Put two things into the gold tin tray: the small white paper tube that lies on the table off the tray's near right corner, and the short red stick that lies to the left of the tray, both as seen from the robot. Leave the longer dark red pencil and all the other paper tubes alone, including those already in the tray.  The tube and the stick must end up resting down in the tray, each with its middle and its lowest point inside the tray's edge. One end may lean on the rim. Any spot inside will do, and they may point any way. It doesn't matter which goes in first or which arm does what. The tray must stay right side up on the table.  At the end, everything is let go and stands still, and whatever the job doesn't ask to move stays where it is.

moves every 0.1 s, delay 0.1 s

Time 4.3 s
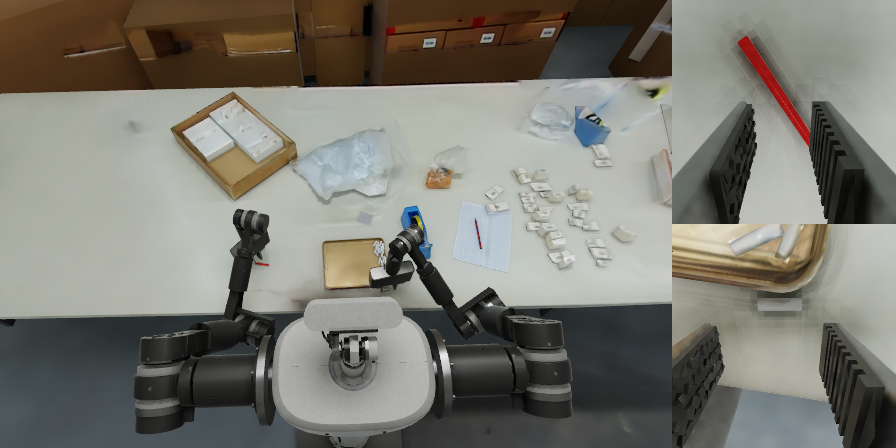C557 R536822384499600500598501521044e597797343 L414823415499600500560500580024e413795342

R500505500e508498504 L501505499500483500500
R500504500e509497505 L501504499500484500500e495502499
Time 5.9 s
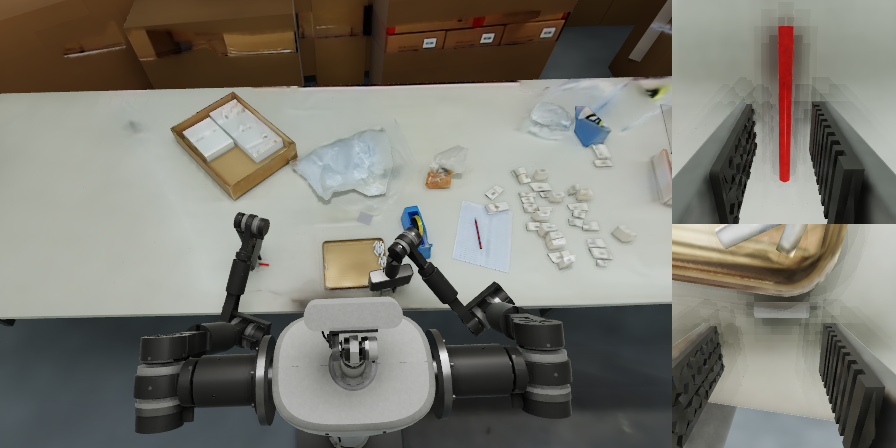C557 R536827383499600500598501522044e603795345 L415828414500600500513500599024e408797340

R500502500 L500502500e484500502
R500503500 L497502500
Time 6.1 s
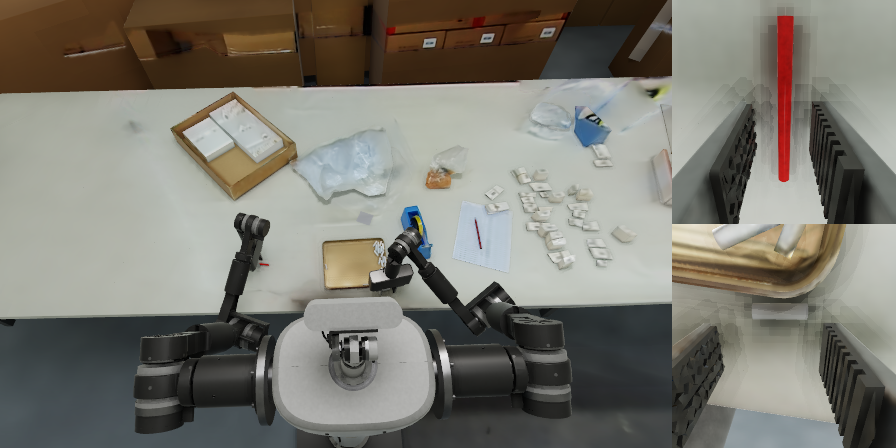C557 R536827384499600500598501522044e604795345 L415829414500600500513500599024e406797340

R500502500e506496505 L498502500
Re506496505
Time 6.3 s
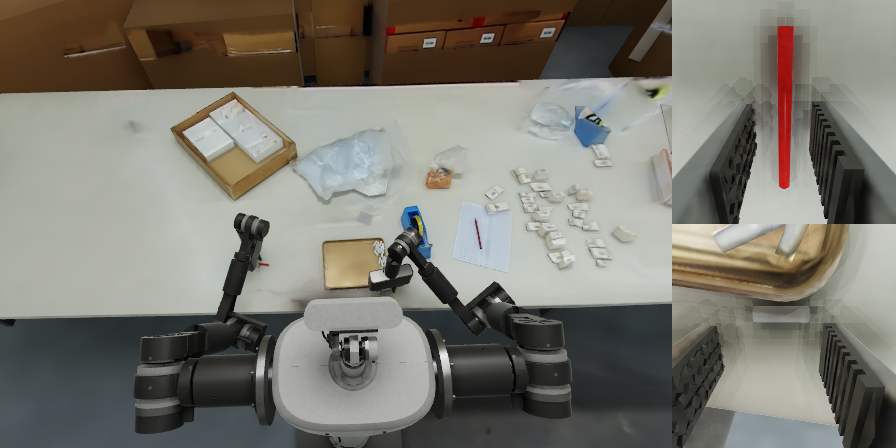C557 R536828383499600500598501522044e604795346 L415829414500600500513500599024e405797340

hold
hold
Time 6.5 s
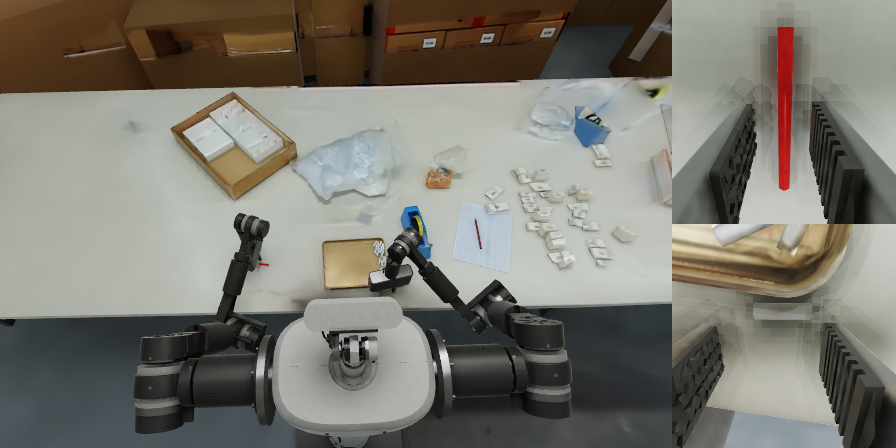C557 R536828383499600499598501522044e605795346 L415829414500600500513500599024e405797340

hold
R501503505 L500503500
R503506509501499499500 L500505501
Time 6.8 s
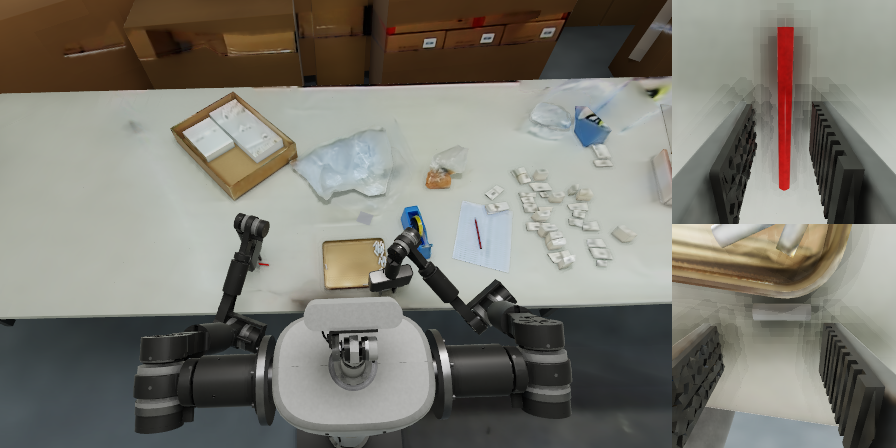C557 R536828384499600499598501522044e605795347 L415829414500600500513500599024e404797340

R503507506 L500506501
R501507502500499500500 L500506500
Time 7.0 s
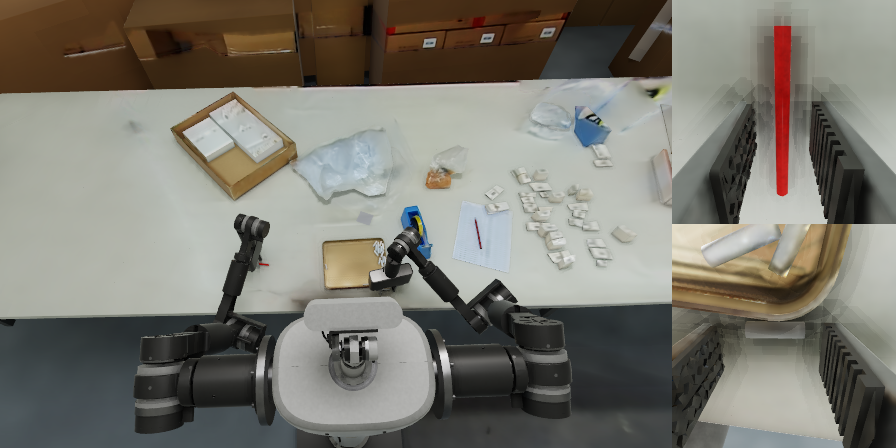C557 R536829385499600500597501522044e606794347 L415830415500600500513500599024e404798340

R501505500499499500495 L500504499499500500495e491500501
R501502499500500500495e504498503 L500501499499500500495e491499502
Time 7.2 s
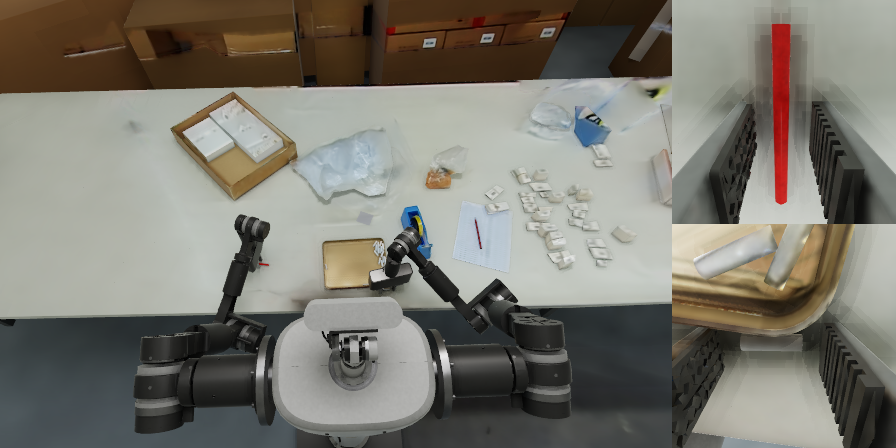C557 R537830386499600501597500523043e606794347 L415831414500600500513500599023e404798340

R500500500500500500490e504498503 L498499501500500500490
R501500500500499500490 L499500501500500500490
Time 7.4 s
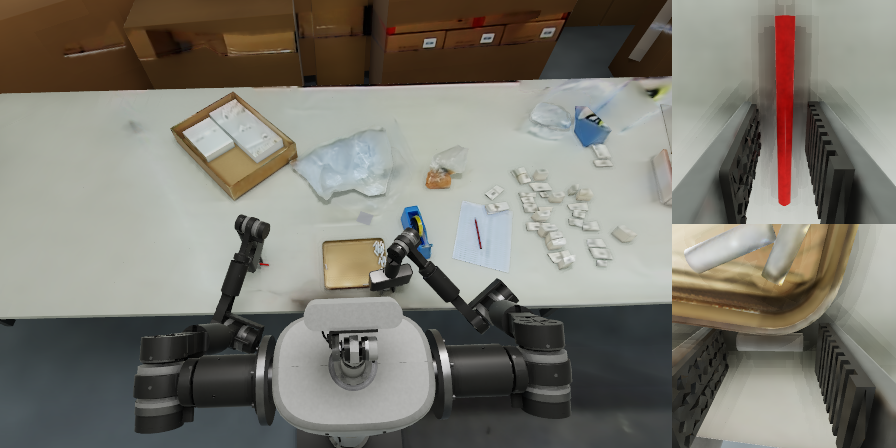C557 R537831386499600500597501523038e607794347 L415832414500600499514501599018e402798340

R500500500500500500490 L499500500500500500493
R500500500500500500490 L500500500500500500494
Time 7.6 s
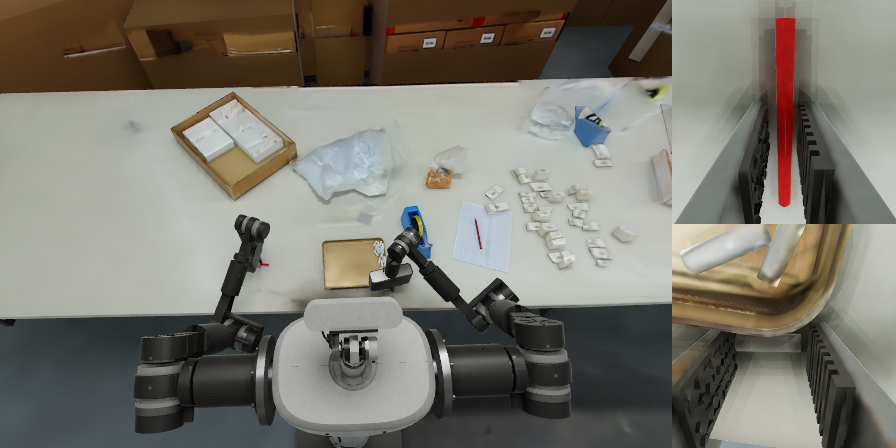C557 R537831386499600500597500523028e607794347 L415832414500600499514501599009e402798340

R500500500500500500490 L500500500500500500495
R500500500500500500490 L500500500500500500495
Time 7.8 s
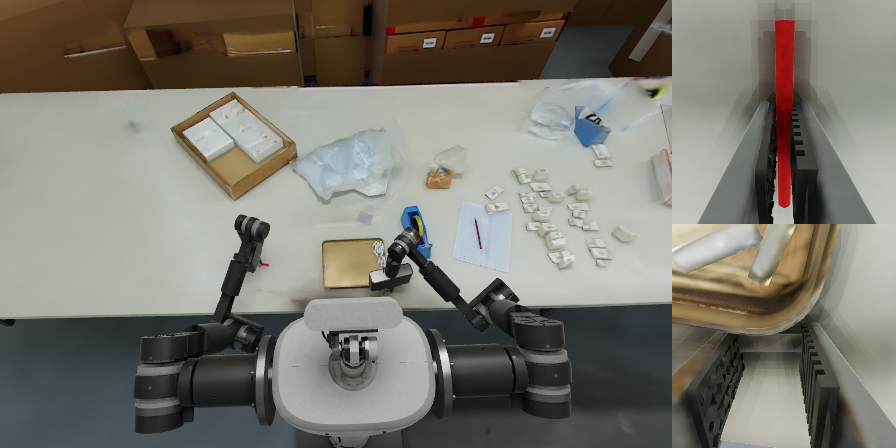C557 R537831386499600500597500523025e607794347 L415832414500600499514501599006e402798340

R500500500500500500490 L500500500500500500495
R500500500500500500495 L500500500500500500495
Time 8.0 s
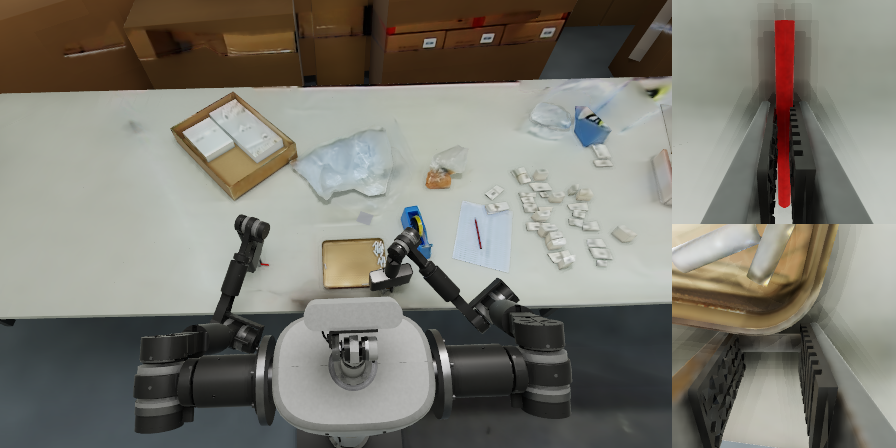C557 R537831386499600500597500523025e607794347 L415832414500600499514501599005e402798340

R500500500500500500495 L500500500500500500505
R500494500500500500495 L500494500
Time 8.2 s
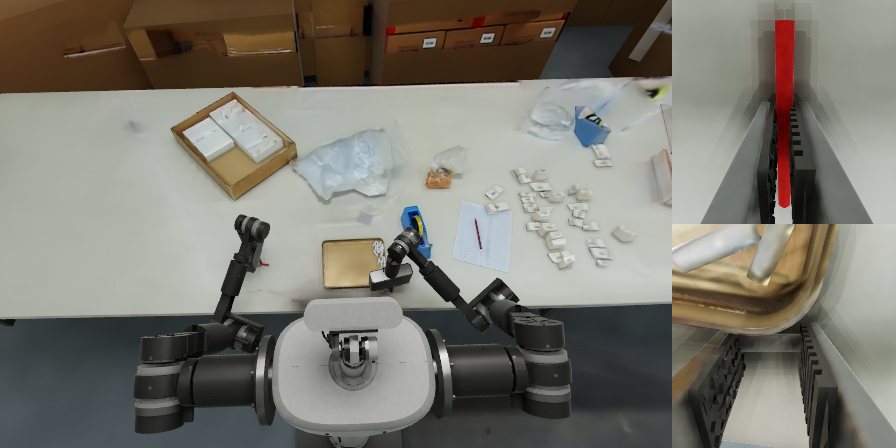C557 R537831386499600500597500523025e607794347 L415832414500600499514501599005e402798340

R500488500500500500505 L500488500
R500485501 L500486500
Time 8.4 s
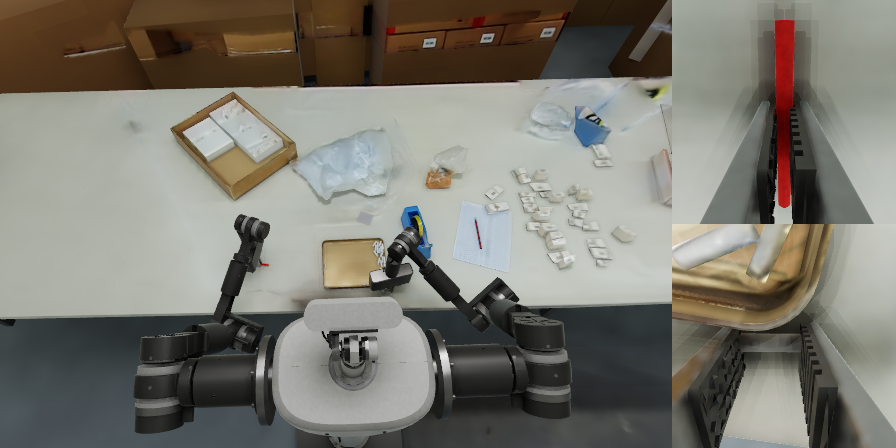C557 R537830386500600500597500524025e607793348 L415831414500600499514501599005e402797340

R499485501 L500486501
R499486501 L500486501
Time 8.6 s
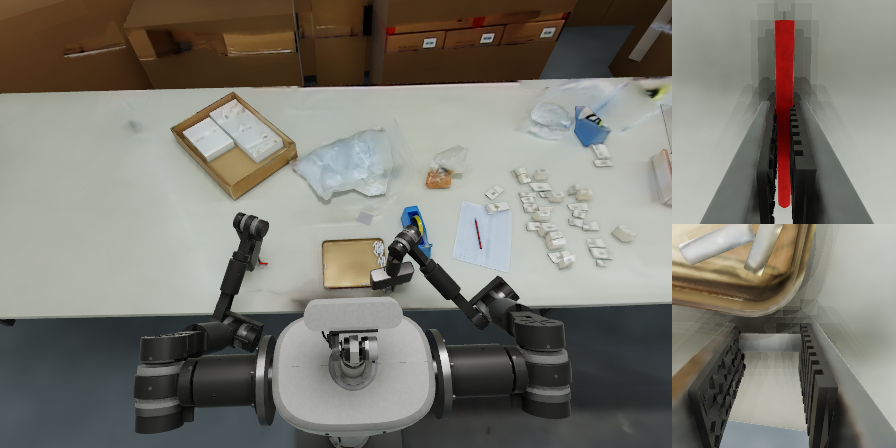C557 R538827386501600500597500523025e607793349 L414828414499600499514501599005e402797341

R500486501e502492511 L501485501
R500485501e503491512 L501485501e494495508
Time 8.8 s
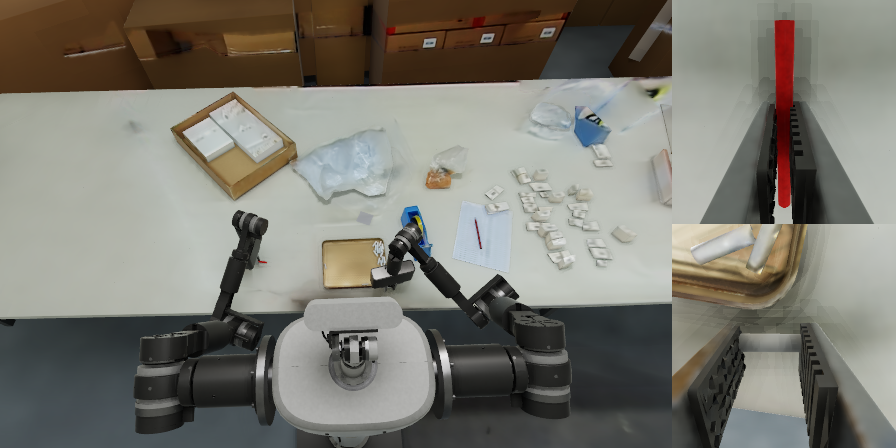C557 R538824386500600500597500523025e607792351 L414825414499600499514501599005e402796343

R501485502 L500486501e492495508
R499491501 L498492501
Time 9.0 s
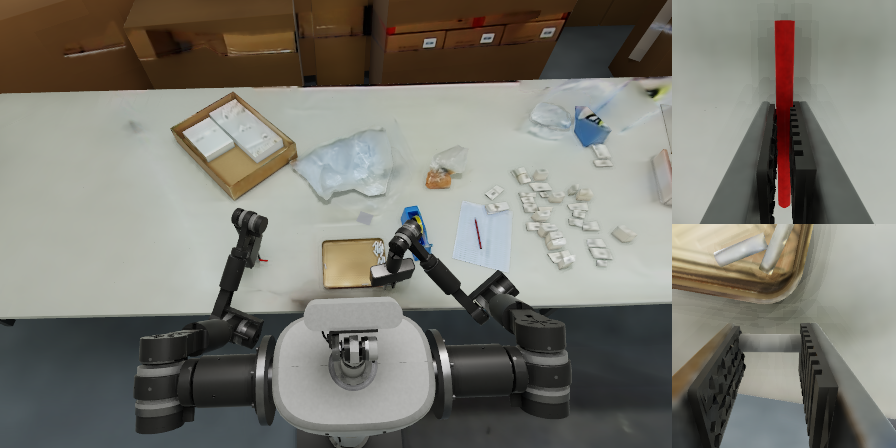C557 R537821386500600500597500523025e606790353 L415822414500600499513501599005e402795344

R499498501 L500497501
hold
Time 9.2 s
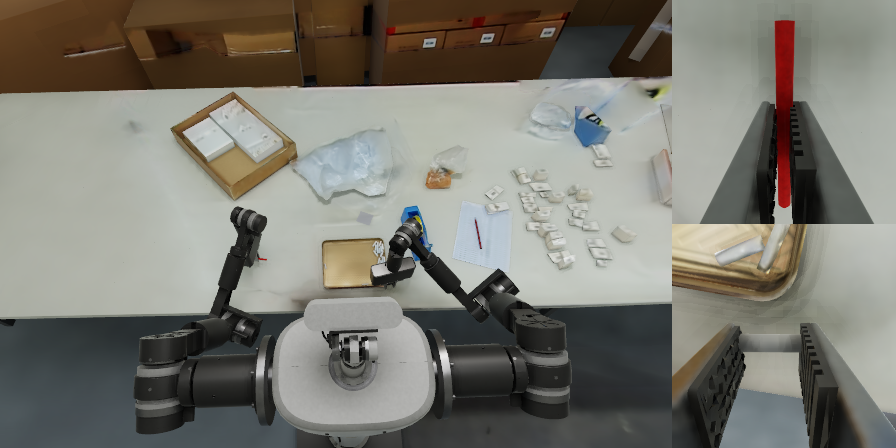C557 R538820386500600500597500523025e606789354 L415820414500600499513501599005e401794345

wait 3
R495501505500498500500e496499502
R483503517500491501500e484495508
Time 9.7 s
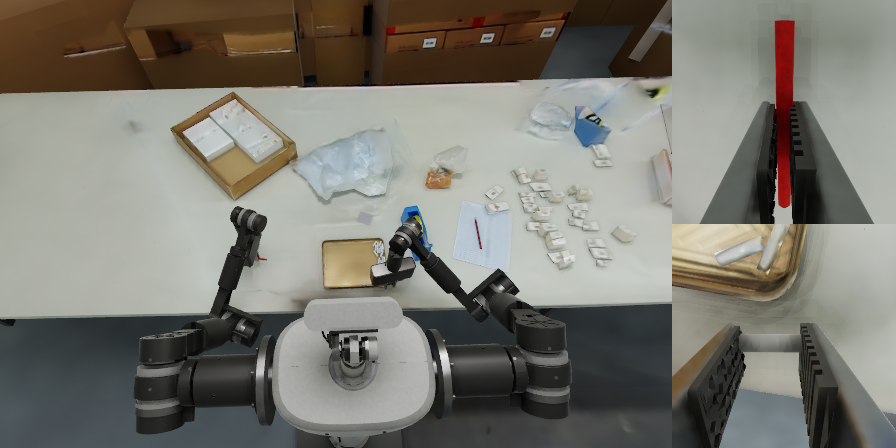C557 R537820386500600500597500524025e606789354 L415820414500600499513501599005e401794345

R468505530500484501500e471489514
R460507535500481500500e463484517
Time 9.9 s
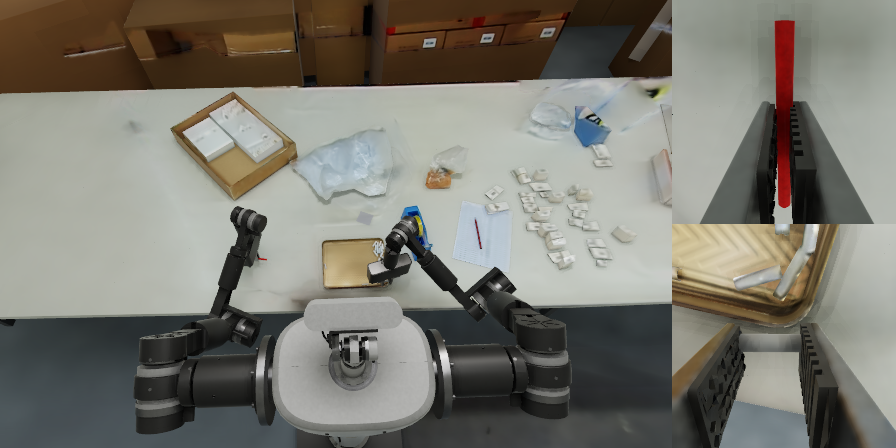C557 R533821391500600500594500533025e602788355 L415820414500600499513501599005e401794345

R459506534500480500500e461482517
R465505526500482500500e466484513
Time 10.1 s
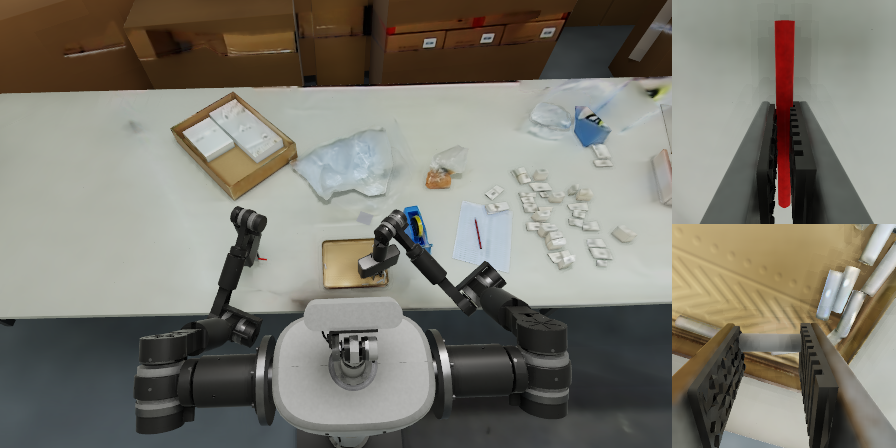C557 R525823398500600500588500547025e595785359 L415820414500600499513501599005e401794345

R476502516500488500500e477488508
R489500506500495500500e489494504
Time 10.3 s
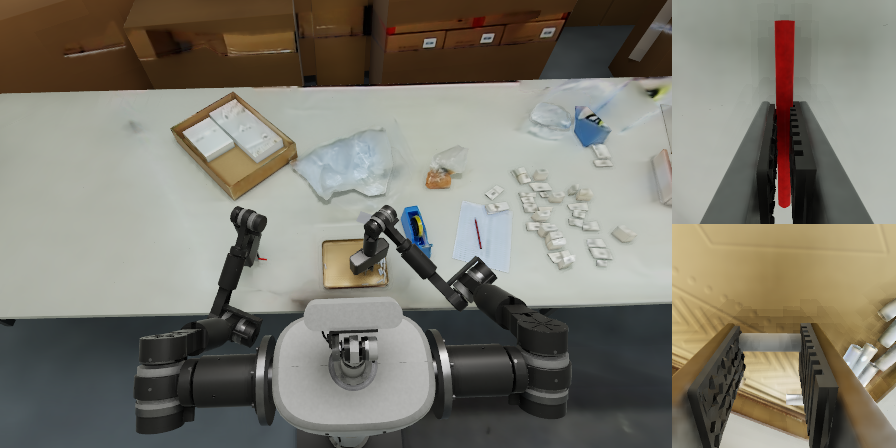C557 R518824403499600500582500557025e589782361 L415820414500600499513501599005e401794345

R497499501
hold
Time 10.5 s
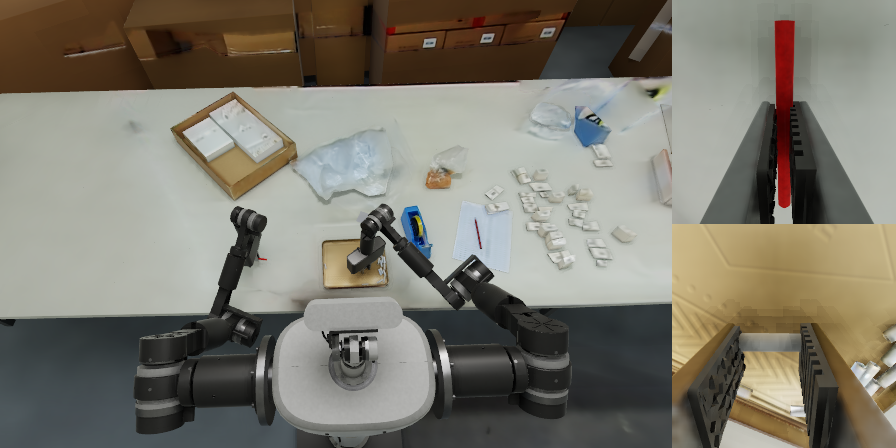C557 R517824404500600500581500559025e587781361 L415820414500600499513501599005e401794345

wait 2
L511500504500503499500e503498503
L540500513501510498500e510491513
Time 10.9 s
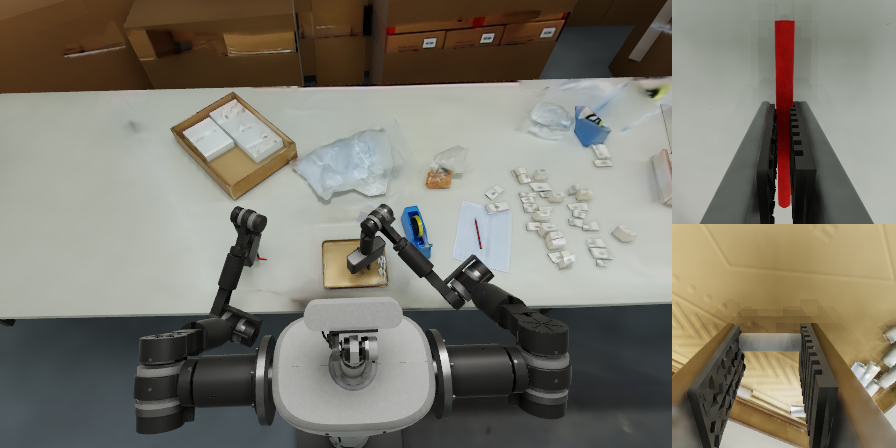C557 R517824404500600500581500559025e587781361 L415820414500600499514501599005e401794346

L575499521501520497500e518481524
L601498520501527497500e527472532
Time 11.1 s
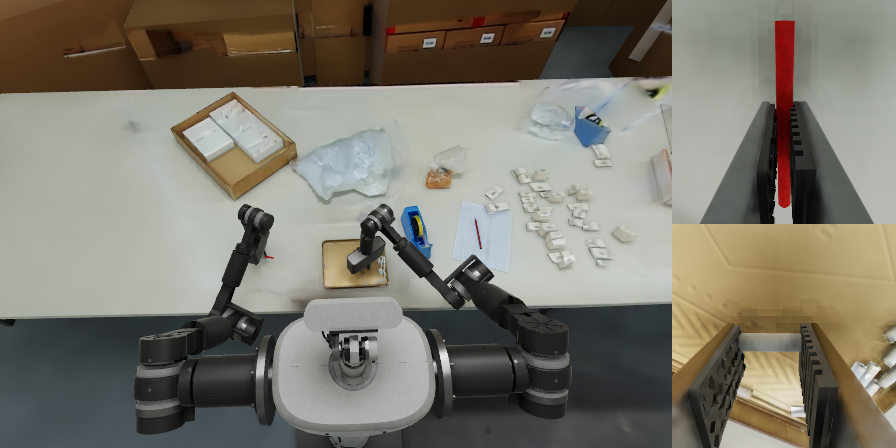C557 R517824404500600500581500559025e587781361 L426821418502600500524500597005e403792349

L611499513501529499500e532465535
L608501504501528501500e535459535
